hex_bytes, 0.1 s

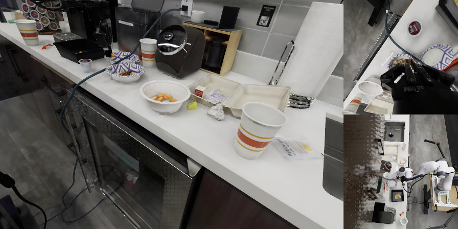R -225 215 684, 14 99 -1, -2 2 100, 14. Camera 304, 6 58 82, 100 -10 0

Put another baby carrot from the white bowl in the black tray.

88387F7F07F180E7ACFE9
